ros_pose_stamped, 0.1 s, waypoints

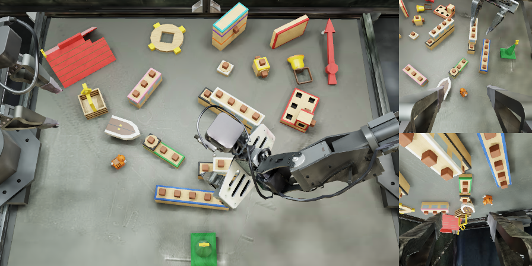R -34 -13 134, 34 58 -74, -86 52 1, 54. L 12 250 279, 0 -71 -70, -100 -7 7, 54. Camera -267 12 839, 38 0 -92, 1 -100 0
right_pose: {position: {x: -0.0341, y: -0.0132, z: 0.1337}, orientation: {x: -0.456, y: 0.813, z: 0.182, w: 0.312}}
right_gripper: {position: 0.0544}
left_pose: {position: {x: 0.0123, y: 0.2500, z: 0.2789}, orientation: {x: 0.683, y: -0.620, z: 0.258, w: 0.286}}
left_gripper: {position: 0.0544}

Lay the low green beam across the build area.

right_pose: {position: {x: -0.0260, y: 0.0027, z: 0.1285}, orientation: {x: -0.448, y: 0.810, z: 0.186, w: 0.328}}
left_pose: {position: {x: 0.0123, y: 0.2498, z: 0.2786}, orientation: {x: 0.683, y: -0.621, z: 0.257, w: 0.285}}
